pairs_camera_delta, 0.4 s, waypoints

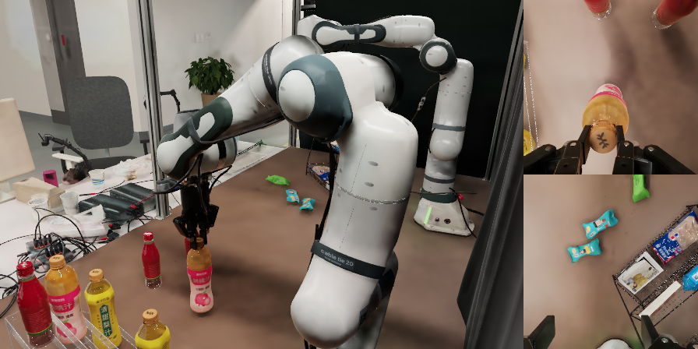R 232 -284 1656, 17 94 31, 47 -35 81, 88. L -169 180 1055, 1 95 33, 65 -25 71, 30. Camera 762, 0 -94 -35

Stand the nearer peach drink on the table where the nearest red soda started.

L: position x=+3 y=+4 z=+4 rotation rx=+1.5 ry=-0.6 rz=+0.3 grip=-30
